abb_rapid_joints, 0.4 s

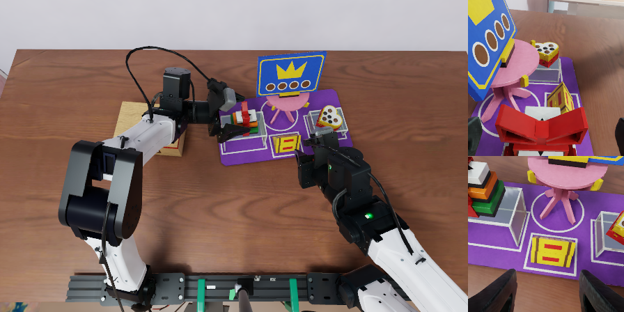R joints 22 61 31 -6 5 4, 312 -144 172, 79 21 -58, 26 -97 0, 43. L joints -13 116 71 5 66 35, 419 8 161, 12 -96 -27, -99 -14 4, 91. Camera 67 36 793, 35 -1 -94, 0 -100 1
T_ROB_R: MoveAbsJ [21.8,60.9,31.1,-5.9,4.7,3.6], vmax, fine, tool0;
T_ROB_R: g_MoveTo 43.2;
T_ROB_L: MoveAbsJ [-12.6,115.8,70.5,5.1,65.9,35.3], vmax, fine, tool0;
T_ROB_L: g_MoveTo 91.3;

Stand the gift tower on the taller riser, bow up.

T_ROB_R: g_MoveTo 92.2;
T_ROB_L: MoveAbsJ [-6.5,111.6,72.6,-9.4,70.2,46.1], vmax, fine, tool0;
T_ROB_L: g_MoveTo 92.4;
